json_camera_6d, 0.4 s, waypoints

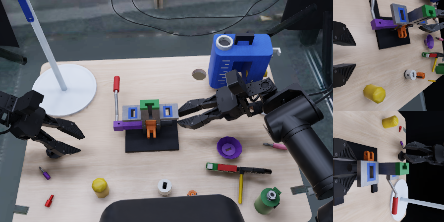R 45 20 975, -88 29 38, -5 -84 54, 26. L -249 89 929, 69 42 59, -14 87 -46, 35. Camera 906, 0 -54 -84
{"right": {"position": [0.045, 0.020, 0.975], "rotation": [-0.474, -0.452, -0.755, -0.051, -0.842, 0.536], "gripper": 0.026}, "left": {"position": [-0.249, 0.089, 0.929], "rotation": [0.709, -0.236, -0.664, -0.144, 0.874, -0.464], "gripper": 0.035}}

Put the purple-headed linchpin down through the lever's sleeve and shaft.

{"right": {"position": [0.045, 0.021, 0.975], "rotation": [-0.474, -0.452, -0.755, -0.051, -0.842, 0.536], "gripper": 0.028}, "left": {"position": [-0.328, 0.146, 0.889], "rotation": [0.827, 0.128, -0.547, -0.391, 0.830, -0.398], "gripper": 0.034}}
